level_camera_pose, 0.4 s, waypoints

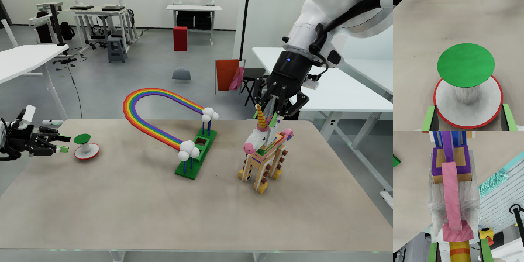R 179 299 434, -35 88 -33, 68 0 -73, 41. L -461 518 568, 84 46 30, 34 0 -94, 56. Camera 584, 1 61 79, 100 -2 0
R545575358465588467568500427041 L385629392584546530534500406056

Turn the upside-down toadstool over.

R550562363465588467568500427041 L385629392584546531534500406055
